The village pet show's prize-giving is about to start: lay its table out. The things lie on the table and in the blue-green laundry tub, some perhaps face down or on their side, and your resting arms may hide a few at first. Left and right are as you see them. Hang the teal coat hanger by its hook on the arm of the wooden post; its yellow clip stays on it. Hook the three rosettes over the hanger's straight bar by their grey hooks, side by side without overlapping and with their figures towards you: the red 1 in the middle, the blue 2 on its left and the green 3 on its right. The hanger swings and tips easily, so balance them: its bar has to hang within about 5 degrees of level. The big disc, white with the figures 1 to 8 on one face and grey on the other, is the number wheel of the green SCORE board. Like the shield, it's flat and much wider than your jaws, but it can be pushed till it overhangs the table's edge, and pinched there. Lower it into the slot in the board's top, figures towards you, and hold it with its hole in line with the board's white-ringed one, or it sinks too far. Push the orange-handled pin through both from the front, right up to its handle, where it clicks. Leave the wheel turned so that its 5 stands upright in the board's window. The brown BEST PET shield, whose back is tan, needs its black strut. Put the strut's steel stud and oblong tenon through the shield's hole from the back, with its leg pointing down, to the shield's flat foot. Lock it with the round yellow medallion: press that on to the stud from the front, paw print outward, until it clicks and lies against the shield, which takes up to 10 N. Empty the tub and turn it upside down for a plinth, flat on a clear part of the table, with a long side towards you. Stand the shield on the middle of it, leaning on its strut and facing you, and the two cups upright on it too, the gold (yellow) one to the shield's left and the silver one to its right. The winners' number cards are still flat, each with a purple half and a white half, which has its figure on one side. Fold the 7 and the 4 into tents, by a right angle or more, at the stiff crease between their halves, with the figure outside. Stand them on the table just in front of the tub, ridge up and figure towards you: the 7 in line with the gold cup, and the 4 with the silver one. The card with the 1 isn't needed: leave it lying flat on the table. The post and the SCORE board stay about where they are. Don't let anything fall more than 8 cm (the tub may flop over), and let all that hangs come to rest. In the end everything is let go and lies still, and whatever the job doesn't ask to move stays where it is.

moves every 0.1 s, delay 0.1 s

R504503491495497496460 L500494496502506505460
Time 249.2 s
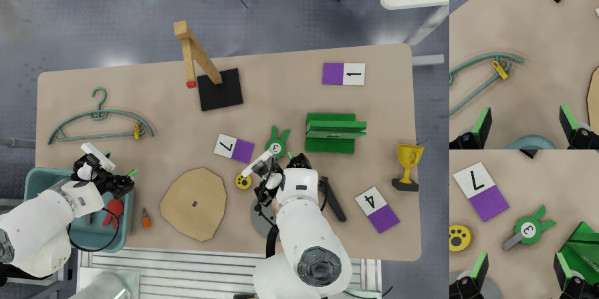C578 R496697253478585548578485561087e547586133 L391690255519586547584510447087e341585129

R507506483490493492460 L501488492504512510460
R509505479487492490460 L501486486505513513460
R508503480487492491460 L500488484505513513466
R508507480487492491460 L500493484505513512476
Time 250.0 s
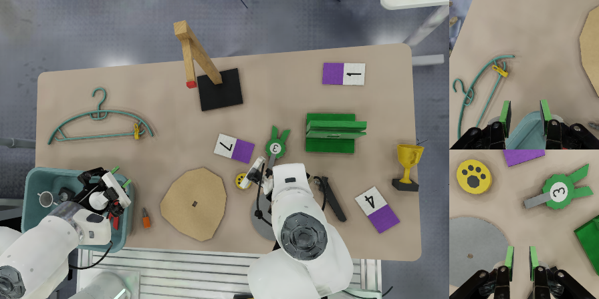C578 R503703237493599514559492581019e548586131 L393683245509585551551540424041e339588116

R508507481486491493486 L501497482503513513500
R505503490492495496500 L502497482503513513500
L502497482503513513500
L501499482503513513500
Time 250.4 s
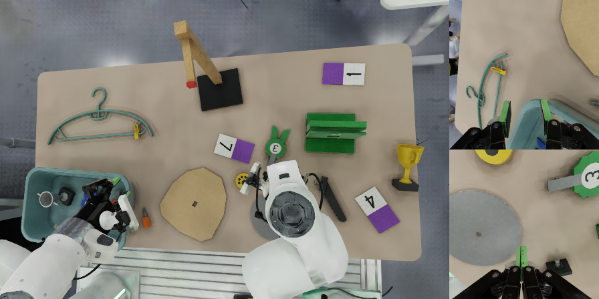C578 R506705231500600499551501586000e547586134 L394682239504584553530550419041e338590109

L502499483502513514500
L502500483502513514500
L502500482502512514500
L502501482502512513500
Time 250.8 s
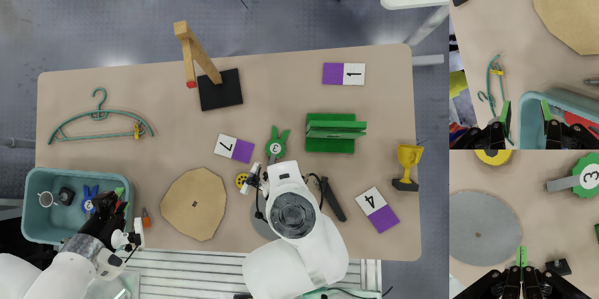C578 R506705231500600500551500586000e547586134 L395682231497583556499556417041e335593104

L501501482501512514500
L501502483501513514500
L502502483501513514500
L502503483500512514500e487503498
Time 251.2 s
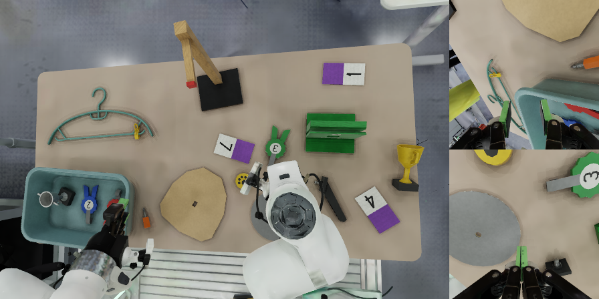C578 R506705231500600500551500586000e547586134 L396683224491581558472554421041e331595100

L501503483500512514500e487502501
L502504483500512514500
L501505484499512514500
L501506484499512515500
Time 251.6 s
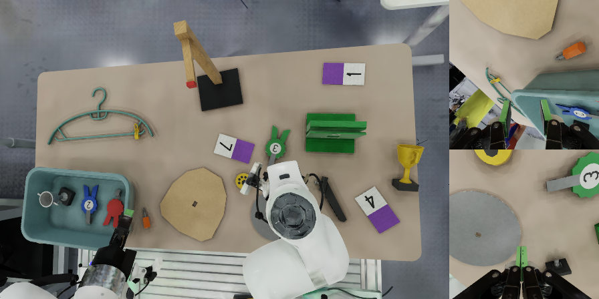C578 R506705231500600500551500586000e547586134 L397685217485579560447545428041e327596100

L502506484499512514500
L502508485499512514500
L502509486498512514500
L503510487498511515500
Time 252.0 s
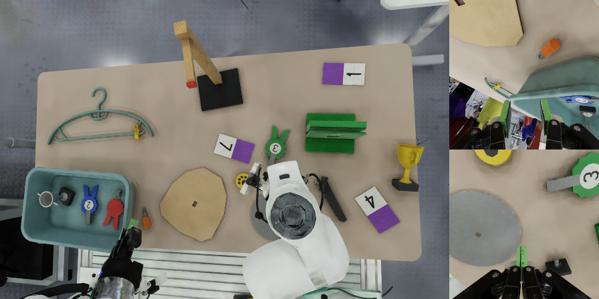C578 R506705231500600500551500586000e547586134 L398688211479576561427530438041e325595101

L503510486498511515500
L503511488498511515500
L502512489497511515500
L501512492497510514500
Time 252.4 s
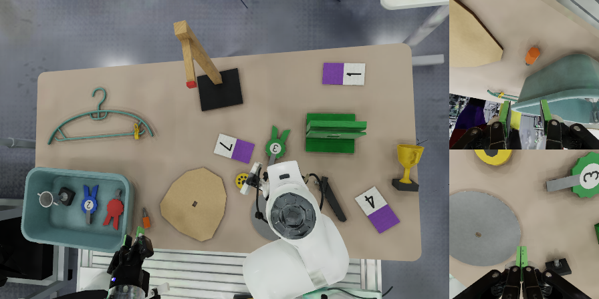C578 R506705231500600500551500586000e547586134 L399693205473573562413510452041e327593105

L502510494498508511500
L502507496499506509500e505494514
L501504497499504505500e502496511
L501504498499503504500
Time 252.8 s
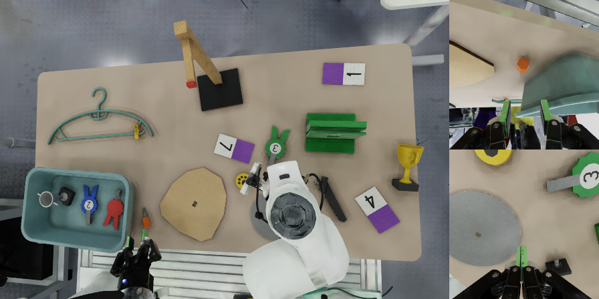C578 R506705231500600500551500586000e547586134 L399697203469571563408495461041e330591109

L500504500499504505500
L500507498499504507500
L501508498498504506500
L502506499498504506500
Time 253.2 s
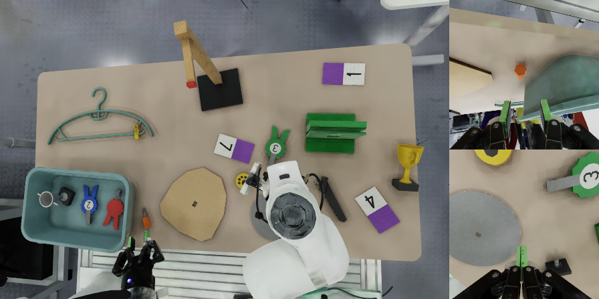C578 R506705231500600500551500586000e547586134 L399699202467570563407487467041e332590112

L501502500499503503500
hold
hold
hold
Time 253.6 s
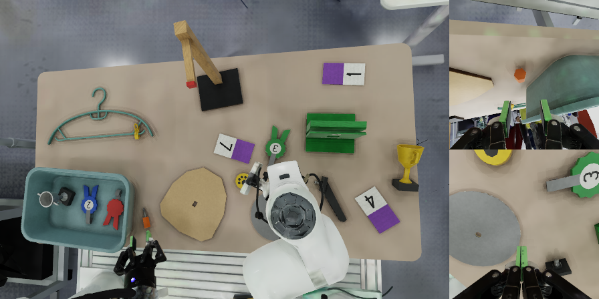C578 R506705231500600500551500586000e547586135 L399701202466570563406482470041e334589114

hold
R502514504 L499510504
R503526507 L497519506
R504531509 L496524508
R502520507 L499516506
R501507503 L499511505
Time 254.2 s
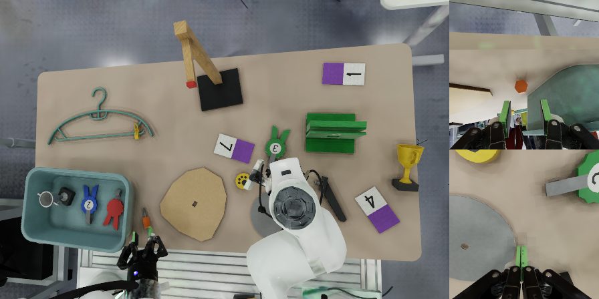C578 R507714234500600500551500586000e545586140 L398707204467570563406482470041e338588117

R500503501 L499512504
R500504501 L498514504
R500504501 L499511504
R500502501 L500505503
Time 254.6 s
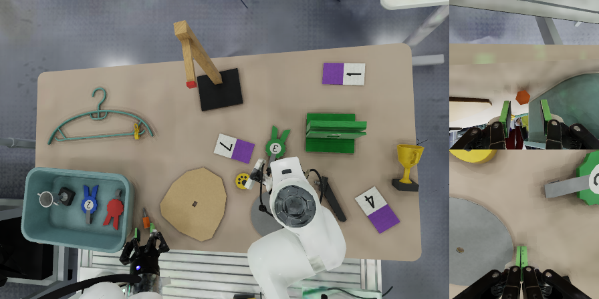C578 R507716234500600500551500586000e544586142 L397712205467570563406482470041e342587120

R500502501 L500505502
R500503501 L500507502
R500503501 L500508502
R500503501 L500505502
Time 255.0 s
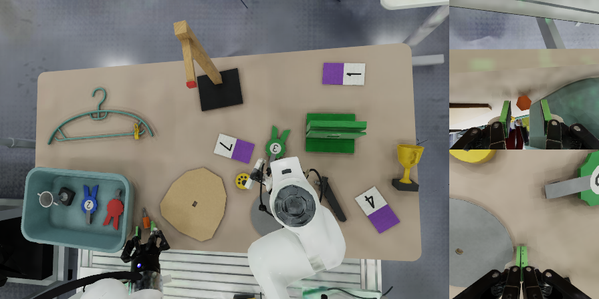C578 R507716234500600500551500586000e544586142 L397713206467570564406483470041e344586122

R501502501 L501501501
R501502501
R500503501
R500503501
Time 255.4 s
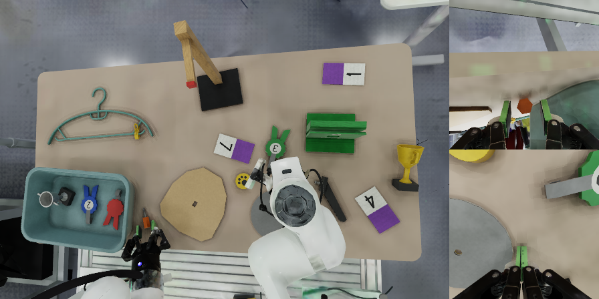C578 R507717234500600500551500586000e544586143 L397714206467570564406482470041e345586123

R500503501
R500502501
R500503501 Le499499506
R500503500 Le499499506
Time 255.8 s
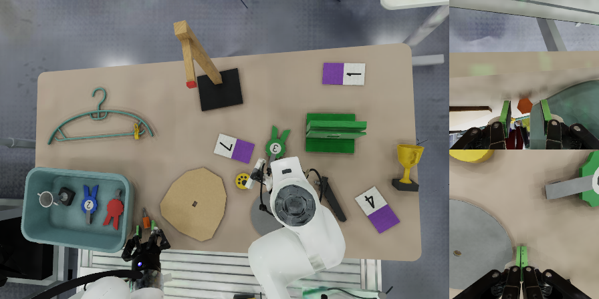C578 R507717234500600500551500586000e544586143 L397714206467570564406483470041e345586123

R500503500
R500503500
R500503500
R500503500
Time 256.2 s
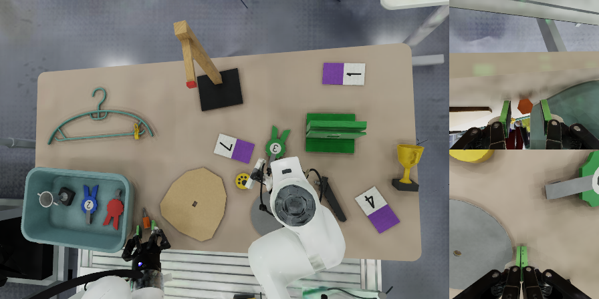C578 R507717234500600500551500586000e544586143 L397714206467570564406483470041e345586124

R500503500
R500503500
R500503500
R500501500 L500500500500500500460
R500498500 L500500500500500500460
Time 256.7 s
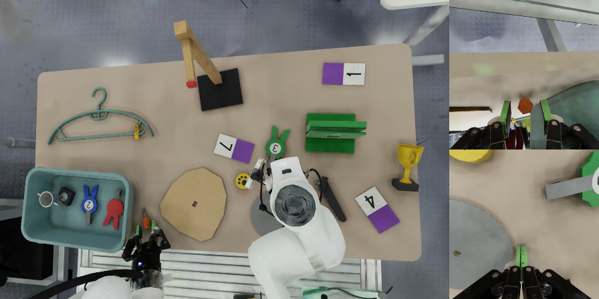C578 R507717234500600500551500586000e544586143 L397714206467570564406483470041e345586124

L500500500500500500460
L500500500500500500470
R497500495 L500500500500500500479
R494501490 L500500500500500500480
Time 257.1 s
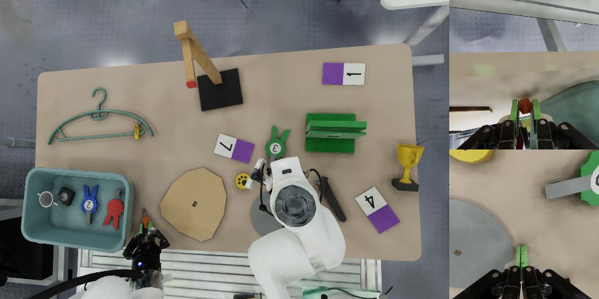C578 R507717234500600500551500586000e544586142 L397714206467570564406483470020e344586124

R491500485 L500490500500500500480
R490499483 L500480500500500500480
R490500483 L500473499
R490501484 L499474498
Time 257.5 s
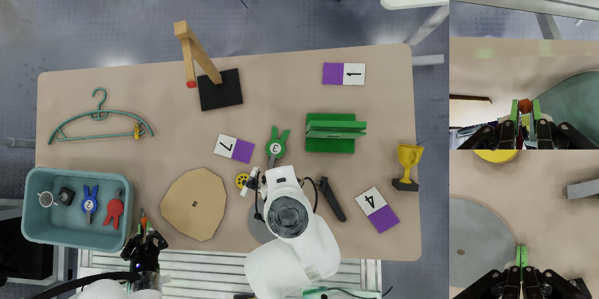C578 R504717229500600500550500586000e545586140 L397711207467570564406483470020e342586122

R490501484 L498487498
R489500484 L499496500
R489500483 L500502500
R490500484
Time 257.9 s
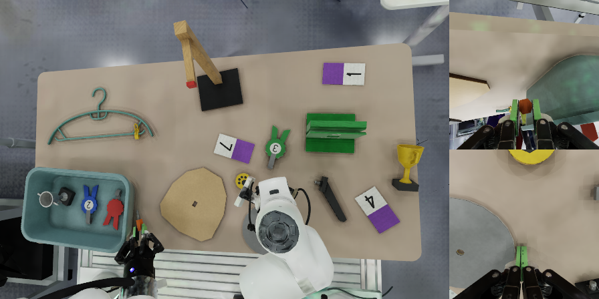C578 R500717222500600500550500586000e545586135 L397704206467569564406483470020e336588117

R491500484
R490500484
R493500490
R494500492
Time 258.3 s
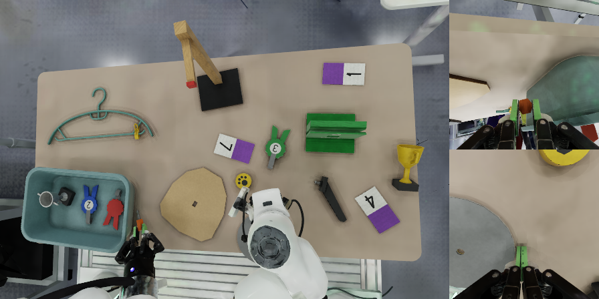C578 R496717216500600500550500586000e546586132 L397704206467570564406483470020e336588117

R495500492 Le498499505
R494500489 Le497499505
R496500492
R499500497
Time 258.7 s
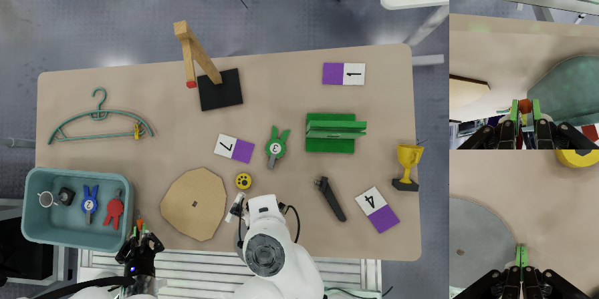C578 R494717212500600500550500586000e547586130 L397705206467570563406483470020e336588118

hold
R500498501
R500495502
R501492502
R501491501
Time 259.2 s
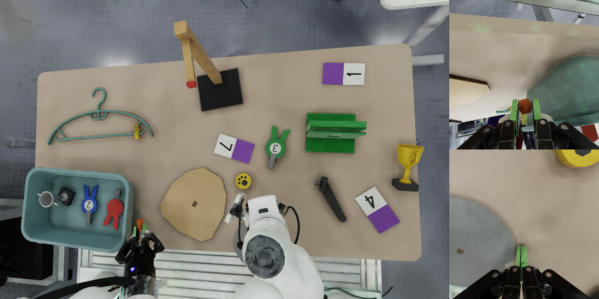C578 R494716212500600501551500586000e547586129 L397705206467570563406483470020e336587119

R501492501
R500496501
hold
hold
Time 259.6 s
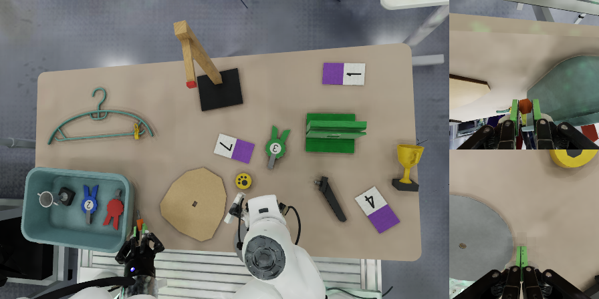C578 R495713213500600501551499586000e548586128 L397705206467570564406483470020e336588119

hold
R500495500499500500540 L502488509502502497490
R500490500499500500540 L504476518504503493490
R500486500500500500537 L505469523505504490490
